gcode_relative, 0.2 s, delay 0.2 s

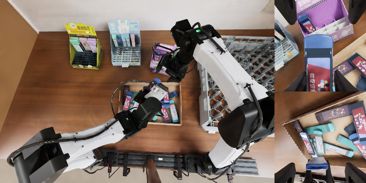R 340 -44 188, -3 42 -91, -41 -83 -38, 61. L 296 3 147, 88 -22 -43, -40 -82 -40, 30. Camera 40 10 750, 37 9 -93, 5 -100 -7

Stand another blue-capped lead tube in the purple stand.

T1 G91 G1 X-2.7 Y4.2 Z-3.8 A0.5 B-0.7 C0.4 S61.5
T2 G91 G1 X0.0 Y0.0 Z0.0 A0.0 B0.0 C0.0 S21.8
